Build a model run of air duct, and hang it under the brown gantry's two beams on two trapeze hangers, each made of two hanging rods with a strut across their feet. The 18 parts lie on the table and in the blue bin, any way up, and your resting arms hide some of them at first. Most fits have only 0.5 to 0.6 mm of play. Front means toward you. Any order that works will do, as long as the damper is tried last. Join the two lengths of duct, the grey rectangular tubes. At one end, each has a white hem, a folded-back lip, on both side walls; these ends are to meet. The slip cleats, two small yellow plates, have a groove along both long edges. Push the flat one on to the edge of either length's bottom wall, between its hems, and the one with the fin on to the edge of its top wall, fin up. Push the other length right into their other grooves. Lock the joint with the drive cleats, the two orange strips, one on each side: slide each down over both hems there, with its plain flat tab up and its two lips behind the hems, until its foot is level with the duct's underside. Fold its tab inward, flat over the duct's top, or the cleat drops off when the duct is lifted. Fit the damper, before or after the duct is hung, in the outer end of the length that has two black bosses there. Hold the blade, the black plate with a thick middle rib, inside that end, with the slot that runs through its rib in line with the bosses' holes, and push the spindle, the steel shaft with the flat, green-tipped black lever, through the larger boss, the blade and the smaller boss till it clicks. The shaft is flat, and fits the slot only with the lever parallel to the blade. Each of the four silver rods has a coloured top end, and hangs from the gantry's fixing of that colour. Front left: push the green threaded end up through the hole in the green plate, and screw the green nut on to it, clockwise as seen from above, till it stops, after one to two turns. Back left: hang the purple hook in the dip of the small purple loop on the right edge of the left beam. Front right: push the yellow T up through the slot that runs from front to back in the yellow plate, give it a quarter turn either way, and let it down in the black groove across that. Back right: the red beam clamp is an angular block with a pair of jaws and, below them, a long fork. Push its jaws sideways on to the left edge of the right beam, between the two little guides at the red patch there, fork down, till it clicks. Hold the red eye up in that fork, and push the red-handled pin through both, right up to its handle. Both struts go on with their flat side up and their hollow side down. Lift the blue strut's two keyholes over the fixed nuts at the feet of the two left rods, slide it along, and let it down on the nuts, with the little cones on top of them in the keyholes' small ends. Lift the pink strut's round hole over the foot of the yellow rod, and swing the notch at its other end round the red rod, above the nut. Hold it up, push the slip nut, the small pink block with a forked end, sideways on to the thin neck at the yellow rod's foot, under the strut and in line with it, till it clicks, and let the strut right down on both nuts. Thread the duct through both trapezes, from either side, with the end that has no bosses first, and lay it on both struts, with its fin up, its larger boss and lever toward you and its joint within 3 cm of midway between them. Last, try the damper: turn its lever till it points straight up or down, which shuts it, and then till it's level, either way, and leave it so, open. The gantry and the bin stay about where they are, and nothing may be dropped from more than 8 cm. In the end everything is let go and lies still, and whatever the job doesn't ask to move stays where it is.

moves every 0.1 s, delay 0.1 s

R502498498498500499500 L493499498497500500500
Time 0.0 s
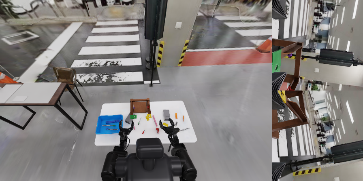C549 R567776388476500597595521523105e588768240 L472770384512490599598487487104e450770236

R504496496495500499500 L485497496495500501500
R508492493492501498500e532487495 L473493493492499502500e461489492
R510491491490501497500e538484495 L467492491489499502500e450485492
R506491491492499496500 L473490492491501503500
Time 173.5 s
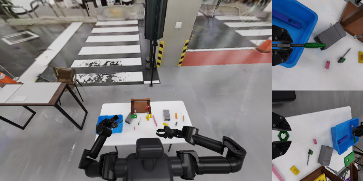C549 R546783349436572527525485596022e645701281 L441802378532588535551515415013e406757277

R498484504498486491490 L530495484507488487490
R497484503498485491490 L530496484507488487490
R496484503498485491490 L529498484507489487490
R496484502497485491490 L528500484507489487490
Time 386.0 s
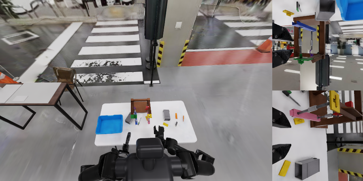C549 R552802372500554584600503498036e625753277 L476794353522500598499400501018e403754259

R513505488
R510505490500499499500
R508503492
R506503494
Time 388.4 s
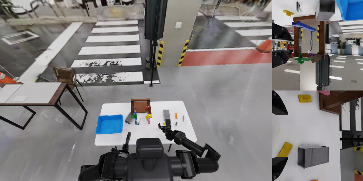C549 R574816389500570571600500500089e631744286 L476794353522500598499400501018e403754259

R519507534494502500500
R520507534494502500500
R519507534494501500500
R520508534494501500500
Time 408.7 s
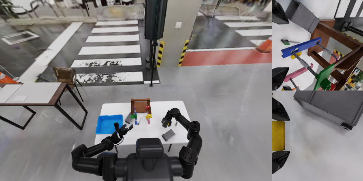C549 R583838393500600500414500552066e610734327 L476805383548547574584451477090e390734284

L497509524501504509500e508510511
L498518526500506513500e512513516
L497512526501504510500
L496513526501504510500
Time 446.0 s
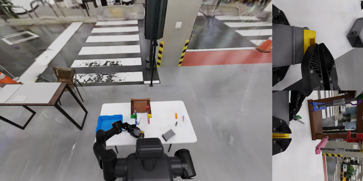C549 R510825362524525594597500475010e568777273 L503843365569571484476501403072e421748317

R499479490
R510479491499503502540e511500479
R520481493498506503540e511499475
R533490496496509503540
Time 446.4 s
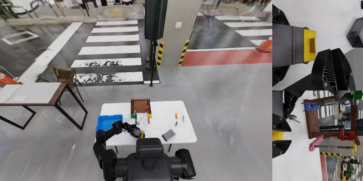C549 R513818359526526593596501473028e572777270 L503843365569571484476501403072e421748317

R537493501496509503540
R536496502496509503540
R535497502496509503529e504497479
R536499501496509503515e501497476
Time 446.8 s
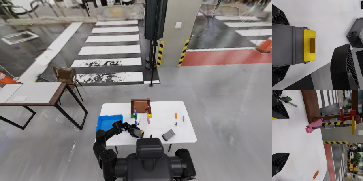C549 R528815360537533587592503460084e578776264 L503843365569571484476501403072e421748317

R539501499495511504505
R538502501496510503500
R538502502496510503500
R537503502496509503500e501497487
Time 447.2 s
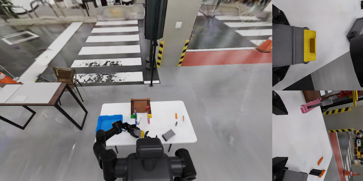C549 R541816360546540579586504448089e579776258 L503843365569571484476501403072e421748317

R537503502497509503500e498497486
R538507500496510503500
R537507501496510503500
R537506502496510502500
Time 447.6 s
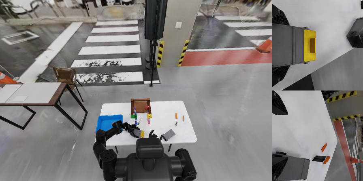C549 R556819361554546570578505437089e580775255 L503843365569571484476501403072e421748317

R537508502496509502500
R536508502496509503500e499499497
R536510501496509503500e498500497
R536512501496509503500
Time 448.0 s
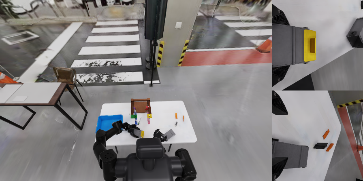C549 R572823362561553559568503426089e581775255 L503843365569571484476501403072e421748317

R535512502497509502500
R521506502498505501500
R517506501498504501500
R518508501498505501500
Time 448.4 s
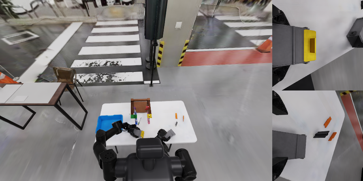C549 R582827363564557551561502421089e582775256 L503843365569571484476501403072e421748317

R521508501498505501500
R516506501498504501500
R513505501499503501500
R509504501
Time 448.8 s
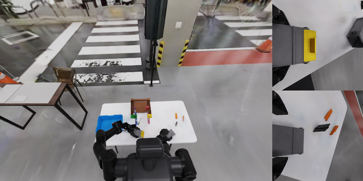C549 R589829363566560546556501417089e582775258 L503843365569571484476501403072e421748317

R507503500499502500500
R507503500
R507504501499502501500
R507504500
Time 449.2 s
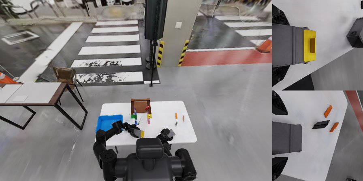C549 R591831363567561543554500416089e583775259 L503843365569571484476501403072e421748317

R507503501499502500500e505500505
R504503500e505500505
R502500501
R500500500
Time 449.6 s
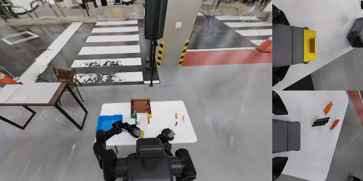C549 R593832364568561541552500415089e584775260 L503843365569571484476501403072e421748317

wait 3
R500502501
R501505501
R504509502
R505512503
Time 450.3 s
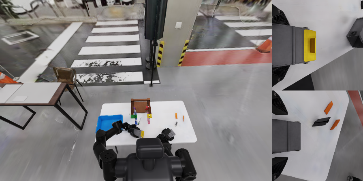C549 R594833364567561542553500415089e584775260 L503843365569571484476501403072e421748317

R506513503
R506512503
R504508502
R503506502e506499505
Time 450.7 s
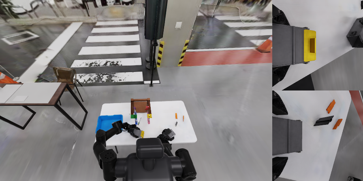C549 R596837365568561542553500415089e584775262 L503842365569571484476501403072e421748317

R503506502e507499505
R504506502
R502506502
R502506502500500501494
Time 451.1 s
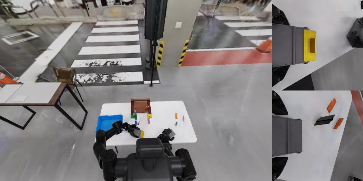C549 R597840366568561541553500415089e585775263 L503842365569571484476501403072e421748317

R502506502500500501494
R502503501500500500488
R501502500500500500490e504499503
R500501500501500500493
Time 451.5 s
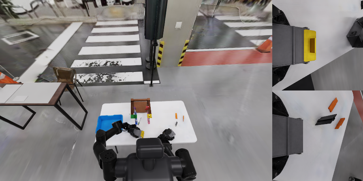C549 R597841366567562541553500415078e585775264 L503842365569571484476501403072e421748317

hold
hold
hold
hold
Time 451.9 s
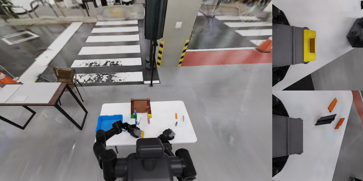C549 R598841366567561542553501415075e586775264 L503842365569571484476501403072e421748317

R500500500500500500495
R500500500500500500495
hold
hold
hold
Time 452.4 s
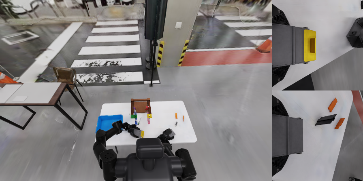C549 R598841366567561542553501415072e586775264 L503842365569571484476501403072e421748317

hold
R500500500500500500460
R500500500500500500460
R500500500500500500460
hold
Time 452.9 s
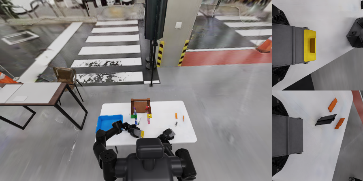C549 R598841366567561542553501415072e586775264 L503842365569571484476501403072e421748317

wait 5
R500496500
R500491500
R500482500
R500477501
R495479502500495500490
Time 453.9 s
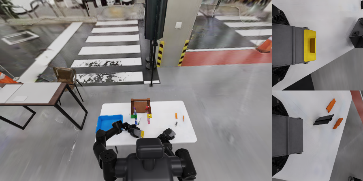C549 R597837366567561542553500415072e588775263 L503842365569571484476501403072e421748317

R490483501500490500490
R484491499501485500490
R479497500501482500490
R478501498500481500490e513492483
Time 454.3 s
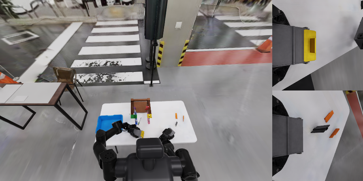C549 R592832366558561554568500427072e595772259 L503842365569571484476501403072e421748317

R478501498500481500490e514491485
R480501497500482500490
R479500499500481500490
R477500498500481500490
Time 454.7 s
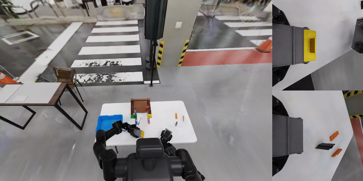C549 R583833366541561568586500448072e602768255 L503842365569571484476501403072e421748317

R478500498500481500490
R478501498500481500490
R479500499500481500490
R478500498500481499490
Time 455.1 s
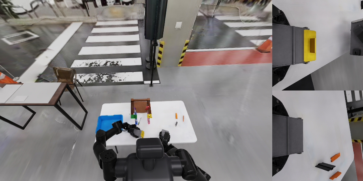C549 R574834365521561576596501473072e611763255 L503842365569571484476501403072e421748317

R478500499500481499490
R477500499500480500490
R478499500501481500490
R479499500501481500490e513491506
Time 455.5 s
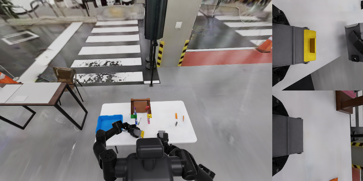C549 R566835364502561579600500498072e618758257 L503842365569571484476501403072e421748317

R478500499500481500490
R481499500501481499490
R479498500501481500490
R480501499500481500490
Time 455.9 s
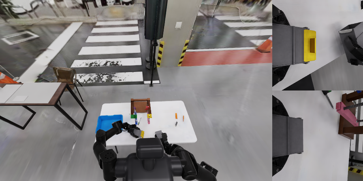C549 R557835364479561577597500526072e623755261 L503842365569571484476501403072e421748317

R480501500501481499490
R480501501501481499490
R480501500500482500490
R481500501501482499490
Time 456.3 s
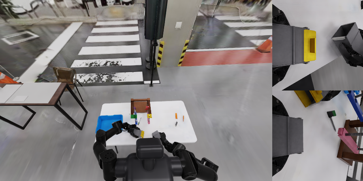C549 R546836362457561567584501554072e625753267 L503842365569571484476501403072e421748317

R480501500501481499490
R480501500500481500490
R481501501500482500490
R481500501501482499490
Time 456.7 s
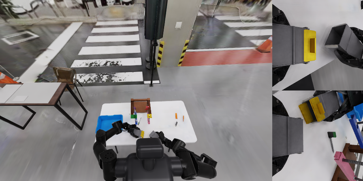C549 R538837361440561552566501575072e625753274 L503842365569571484476501403072e421748317

R480501501501481500490
R480500501501482500490
R484500502501485500490
R486499502501489500490
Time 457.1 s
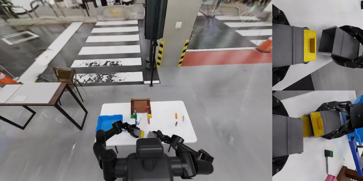C549 R530837360429561535544500590072e623754281 L503842365569571484476501403072e421748317

R490500502501491500490
R490499501501492500490
R492499502500493500490
R491499501500493500490
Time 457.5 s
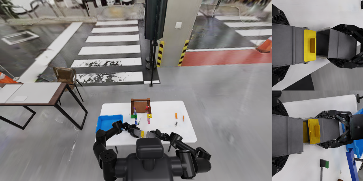C549 R527838360426561528535500594072e621755284 L503842365569571484476501403072e421748317

R494499502501495500490
R493499501501495501490
R493500500500493500490
R495499502500496500490
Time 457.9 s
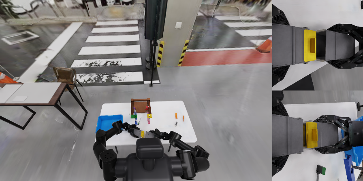C549 R524838359423561520525500597072e620756287 L503842365569571484476501403072e421748317

R498498503
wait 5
R498500501
R498501501
R497503501
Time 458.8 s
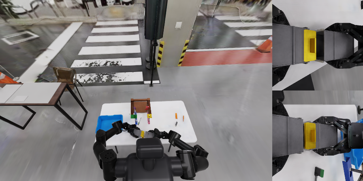C549 R523838360423561520525500597072e618757289 L503842365569571484476501403072e421748317

R496504502
R495505503
R495505503
R496504502
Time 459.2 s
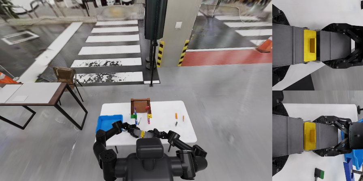C549 R521840360423561520525500597072e617758289 L503842365569571484476501403072e421748317

R497502502
R499501502
hold
hold
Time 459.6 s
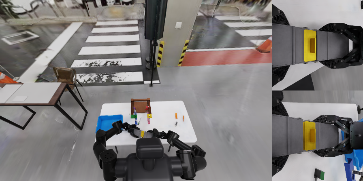C549 R520841360423561520525500597072e616759290 L503842365569571484476501403072e421748317

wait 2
R498499501
R497499501
R495500501
R494500501
R494500502
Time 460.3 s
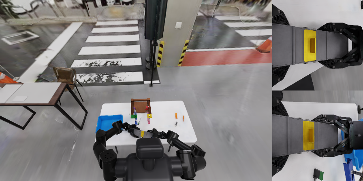C549 R518840361423561520525500597072e615759290 L503842365569571484476501403072e421748317

R495500502
R494500502
R494500502
R495500502
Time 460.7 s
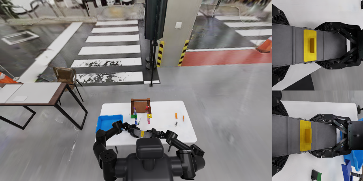C549 R516840361423561520525500597072e614760291 L503842365569571484476501403072e421748317

R496500502
R498500501
R498499500
R498498500
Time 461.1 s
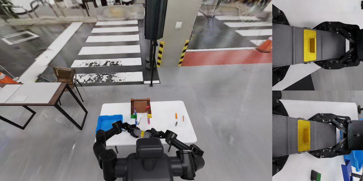C549 R516841362423561520525500597072e613761291 L503843365569571484476501403072e421748317

R498498500
R498498500
R498498500
R498499500
R499499500
L500501500
R499501500 L500502500
L500503500
R500502499 L501503499
R501501500 L501502499
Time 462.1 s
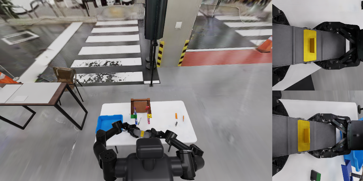C549 R515841362423561520525500597072e613761291 L503843365569571484476501403072e422748317

R500501500
R500501500500500500508 L500502499499500501508
hold
hold
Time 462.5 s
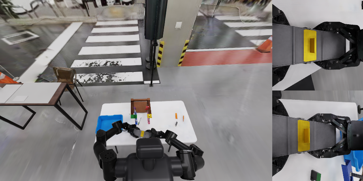C549 R515841362423561520525499597072e613761291 L503843365569571483476501403072e422748317

hold
hold
R501501499499500499514 L500501500500500500514
hold
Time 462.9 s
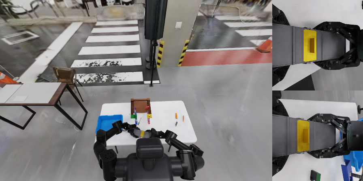C549 R515841362423561520525500597074e613761291 L503843365569571483475501403074e422748317

R501501500500500500496 L498502500500500500496
R502502499500500500490 L497502500500500501490
R503503499499500499490 L498501500500500500490
R502502499
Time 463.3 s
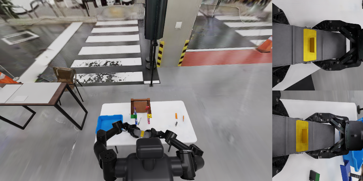C549 R515841362423561520525500597073e613761291 L503843365569571483475501403072e422748317

hold
hold
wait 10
R500500500500500500493 L500500500500500500493
R500500500500500500493 L500500500500500500493
